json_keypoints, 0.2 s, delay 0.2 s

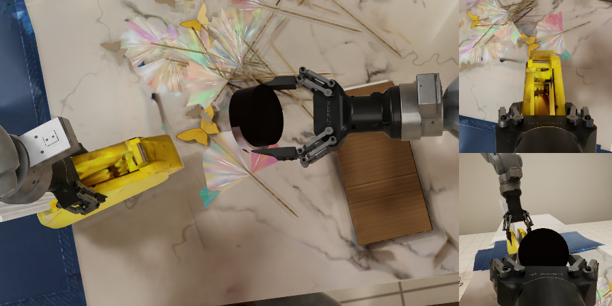R 383 -44 196, 12 97 -19, 99 -14 -7, 87. L 347 187 126, 8 -30 -95, -96 -29 1, 66. Camera 153 21 1168, 19 -2 -98, -13 -99 0
{"right": {"points": [367.9, -161.1, 218.6, 329.9, -36.7, 199.8, 435.8, -51.7, 192.2]}, "left": {"points": [337.3, 222.7, 239.9, 305.8, 174.6, 126.1, 388.1, 199.9, 125.2]}}

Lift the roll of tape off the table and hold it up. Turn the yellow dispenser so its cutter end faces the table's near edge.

{"right": {"points": [382.6, -137.0, 218.3, 355.7, -15.7, 211.4, 421.4, -19.1, 209.7]}, "left": {"points": [344.5, 223.1, 244.4, 327.9, 183.7, 130.0, 373.0, 190.2, 130.3]}}
